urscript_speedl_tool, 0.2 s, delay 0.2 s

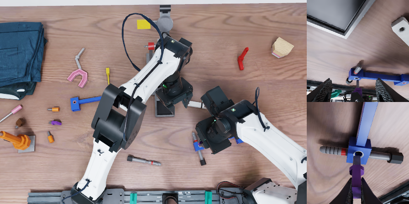R 153 825 153, -27 95 -13, 45 1 -89, 8. L 82 812 265, 24 87 -42, 85 1 52, 45. Camera 891, 0 94 33, 100 0 0

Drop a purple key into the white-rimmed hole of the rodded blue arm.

speedl(in_tool([-0.005, -0.003, -0.012, 0.07, 0.02, -0.02]), a=5) # right
rq_move(252) # right
speedl(in_tool([0.000, 0.000, 0.000, 0.00, 0.00, 0.00]), a=5) # left
rq_move(125) # left
